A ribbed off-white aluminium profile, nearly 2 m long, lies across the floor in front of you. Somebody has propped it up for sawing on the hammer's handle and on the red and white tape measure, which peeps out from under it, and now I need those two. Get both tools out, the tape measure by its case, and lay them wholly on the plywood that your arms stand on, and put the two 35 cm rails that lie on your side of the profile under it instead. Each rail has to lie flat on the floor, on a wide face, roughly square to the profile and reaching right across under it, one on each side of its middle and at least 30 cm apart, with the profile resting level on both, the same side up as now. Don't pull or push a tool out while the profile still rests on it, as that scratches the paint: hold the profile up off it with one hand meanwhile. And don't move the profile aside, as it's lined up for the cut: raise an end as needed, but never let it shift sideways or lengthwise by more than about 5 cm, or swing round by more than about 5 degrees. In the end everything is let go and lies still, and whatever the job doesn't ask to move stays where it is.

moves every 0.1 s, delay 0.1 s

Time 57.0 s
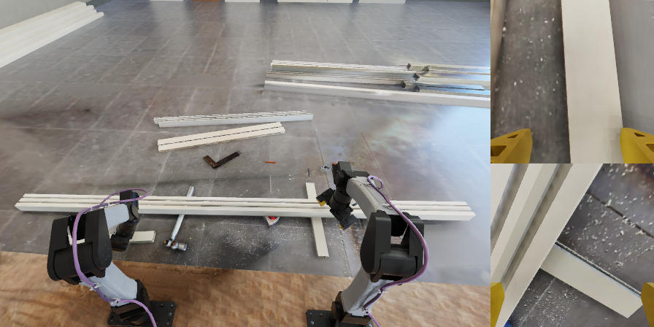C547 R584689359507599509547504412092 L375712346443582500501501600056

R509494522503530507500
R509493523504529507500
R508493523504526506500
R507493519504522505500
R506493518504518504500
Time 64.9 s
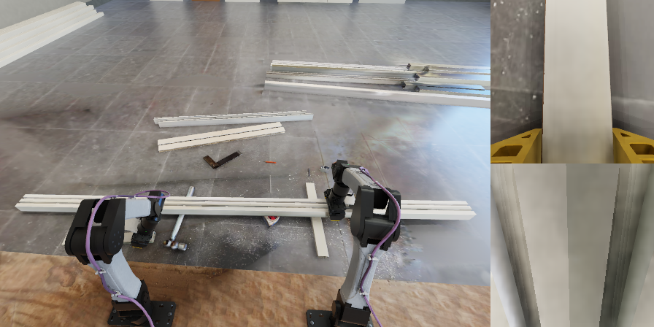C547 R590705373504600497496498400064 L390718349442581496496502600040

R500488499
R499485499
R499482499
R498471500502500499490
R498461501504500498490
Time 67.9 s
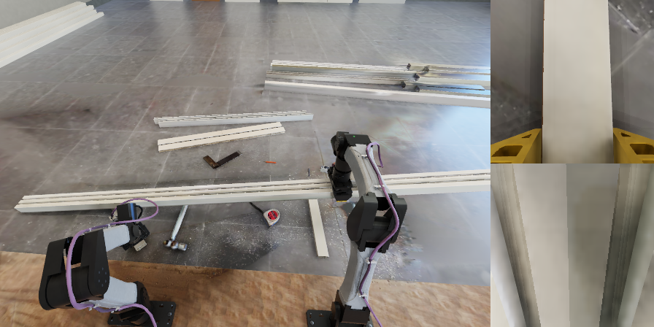C547 R586670372515599499496500400064 L387716351465585538575502566040

R501486503506501499490 L504499512506534502490
R501487503506501499490 L504499512506534502490
R501488503506501499490 L503498513506534502490
R501489503506501499490 L503499513505534501490
R501490503505501499490 L502499513505533501490
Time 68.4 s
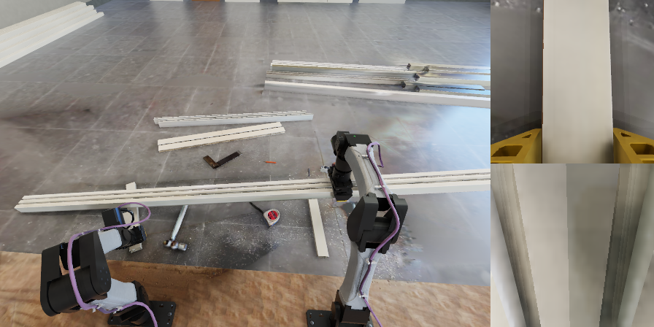C547 R585670372515599500496500400064 L387717351483586549594499535040

R501490503505501499490 L500499514505532501490
R501491504505501499490 L500500513505528500490
R501491504505501499490 L499501512505525500490
R501491504505501499490 L500502511505519500490
R502491504505501499490 L499501510504514500490
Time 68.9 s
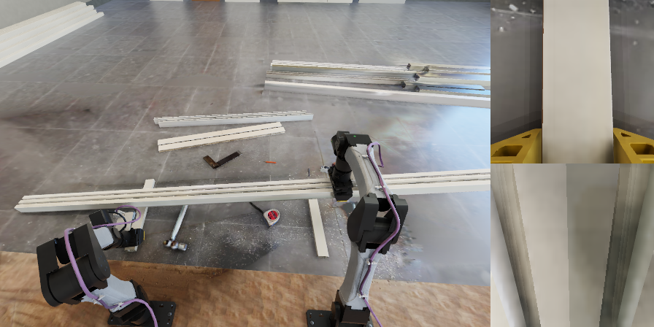C547 R585669372515599500496501400064 L387717352500585552600497504040

R501491504505501499490 L498501509505508501490
R501491504505501499490 L496501509505504503490
R502492504505501499490 L496501509505502502490
R501493504504501499490 L496501509505501502490
R502493504504501499490 L496501509505501502490
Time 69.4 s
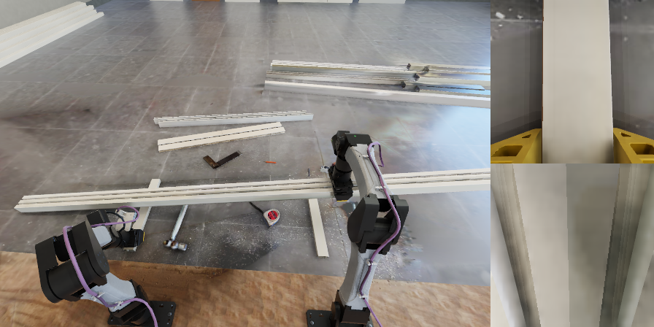C547 R585669372516599501496501400064 L387718352504585552600498497040

R502494504504501499490 L496501509505501502490
R502494504504501499490 L496501509505501502490
R502494504504501499490 L496501509505501502490
R502494504504501499490 L496501509505501502490
R502494504504501499490 L496501509505501502490
R501494504504501499490 L497501508504501501490
R501496503503501500490 L498501505503501500490
R502498503 L499501504
R502500503 L499501503
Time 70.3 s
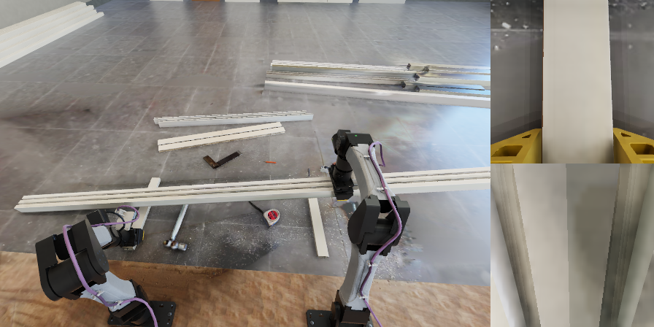C547 R585667372516599502497503400064 L386718353503584554600500496040

R501500503 L499501503
R501500504 L499501503
R501500504 L499501503
R502500503 L499501503
R502500503 L500501502
R501500504
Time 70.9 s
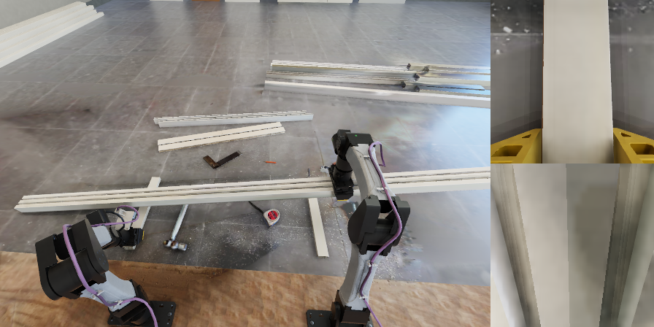C547 R585667372516599503497503400064 L386717354503583555600500495040

R501500504
R501500503
R502500503 L501501500501499500540
R502500504 L501501500501500500540
R501500504 L501501500500499500540
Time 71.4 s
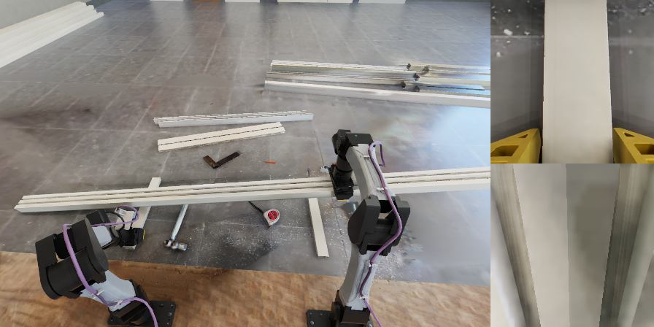C547 R585667372516599503497503400064 L386718354503583556600500495060

R501500504 L499501499499499500517
R501500504 L499501498499499500512
R502500503 L499501498499499501506
R502500503 L499501497
R501500503 L499501497
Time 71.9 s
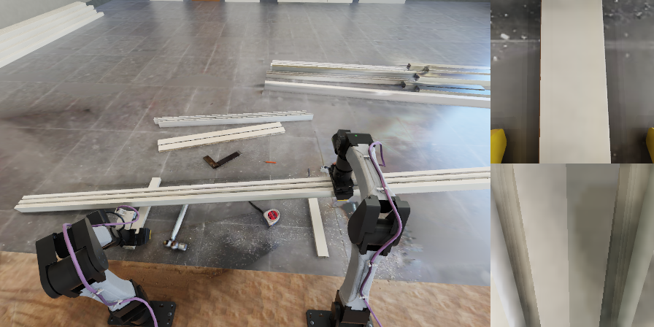C547 R585667372516599503497503400064 L386718355504582557600499494092

R501500504 L499501497
R501500504 L501497492497498499500
R501500504 L502492488496498498500
R501500503 L506479486496496497500
R501500503 L508466485498495497500
R501500503 L518458486500493499500
R501500504 L527457487502491500500
R501500504 L537467488503490500500
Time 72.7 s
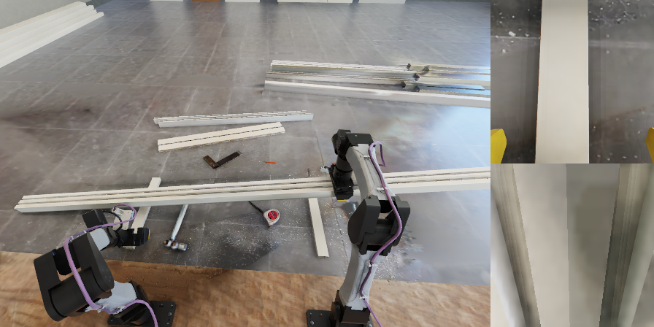C547 R585667372516599503497503400064 L389709352503581558600498497092

R501500503 L542481486502489500500
R500500503 L535494485499488499500
R500500504 L531495490502487500500
R500500503 L528492496505486502500
R501500503 L528490499508486503500
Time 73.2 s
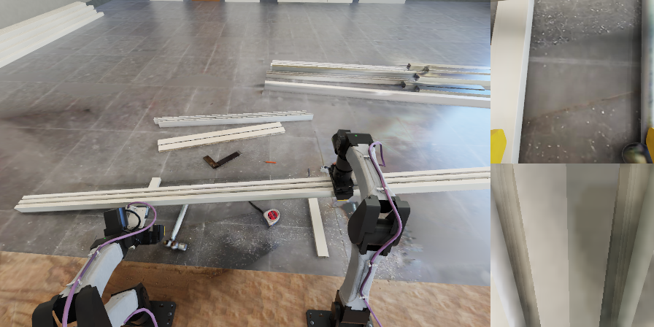C547 R585667372516599503497503400064 L408701350503577563600498498092

R501500503 L527488503511485502500
R501500503 L525487506513485502500
R500500503 L525485509515485501500
R500500504 L514483511514485501500
R500500504 L514482511514485500500
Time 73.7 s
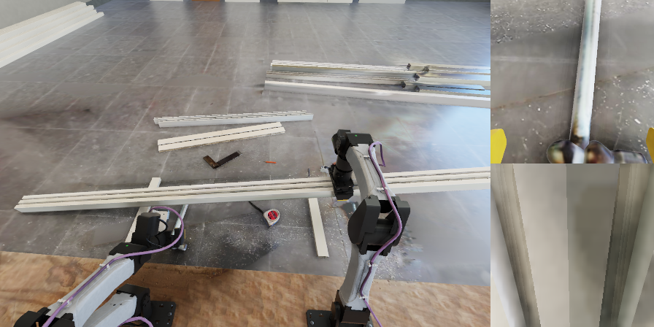C547 R585667372516599503497503400064 L427702348503574567600498497092

R500500503 L519484510514485500500
R500500503 L529486509514488499500
R500500503 L521484510514488499500
R500500504 L519481512515486498500
R500500503 L524477513516487497500
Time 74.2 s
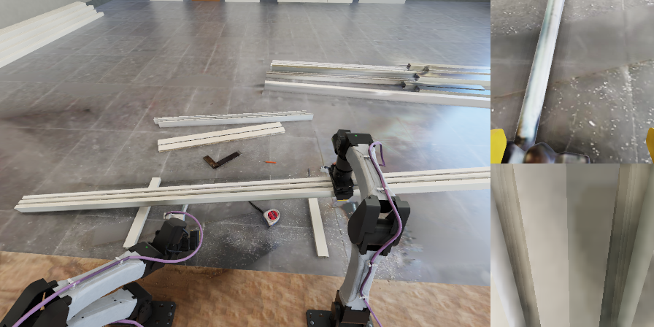C547 R585667372516599503497503400064 L439703348500571571600500500092

R500500503 L534476514516489497500
R500500503 L529472516516489495500
R499500503 L530471517517488495500
R499500503 L532473515517489495500
R500500503 L539476512517491496500
